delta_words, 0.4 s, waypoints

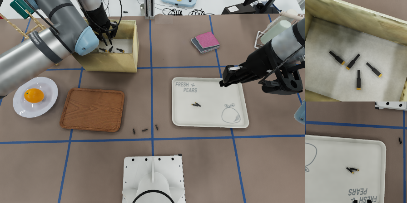R 261 418 200, -26 97 -1, -97 -26 -1, 17. L -209 486 445, 0 100 0, 96 0 26, 20. Camera 648, 0 95 30, 100 0 0

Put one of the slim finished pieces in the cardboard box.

R right 0 tipaway 0 open 1 L right 25 up 94 near 78 tipaway 0 open 1
